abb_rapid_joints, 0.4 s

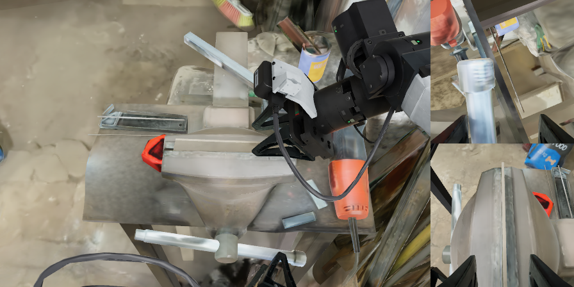R joints 25 112 106 -65 -48 -63, 336 -11 230, -12 77 -63, 99 14 -2, 42. L joints -80 135 53 49 -71 78, 226 -64 7, 98 -10 -17, -13 35 -93, 55. Camera 3 -2 716, 54 9 -84, 17 -98 0
T_ROB_R: MoveAbsJ [25.2,112.2,106.5,-64.7,-48.2,-63.1], vmax, fine, tool0;
T_ROB_R: g_MoveTo 41.7;
T_ROB_L: MoveAbsJ [-80.2,135.3,53.1,48.8,-71.5,77.6], vmax, fine, tool0;
T_ROB_L: g_MoveTo 54.6;

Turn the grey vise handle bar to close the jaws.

T_ROB_R: MoveAbsJ [16.3,104.1,103.9,-71.2,-49.7,-69.4], vmax, fine, tool0;
T_ROB_R: g_MoveTo 57.0;
T_ROB_L: MoveAbsJ [-85.2,118.6,43.6,45.8,-75.1,37.9], vmax, fine, tool0;
T_ROB_L: g_MoveTo 53.5;
